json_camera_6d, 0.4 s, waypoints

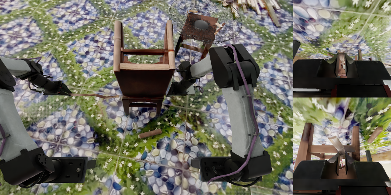R 133 -19 824, -32 42 85, 8 91 -42, 14. L -472 -21 800, 22 41 88, 8 -91 41, 16. Camera 899, 2 -40 -92
{"right": {"position": [0.133, -0.019, 0.824], "rotation": [0.945, 0.062, 0.320, 0.081, 0.906, -0.415], "gripper": 0.014}, "left": {"position": [-0.472, -0.021, 0.800], "rotation": [-0.972, 0.022, 0.236, 0.078, -0.910, 0.407], "gripper": 0.016}}

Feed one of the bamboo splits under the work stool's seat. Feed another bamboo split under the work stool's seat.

{"right": {"position": [0.120, -0.025, 0.818], "rotation": [0.942, 0.052, 0.331, 0.080, 0.925, -0.372], "gripper": 0.000}, "left": {"position": [-0.472, -0.021, 0.800], "rotation": [-0.972, 0.024, 0.235, 0.076, -0.910, 0.407], "gripper": 0.000}}
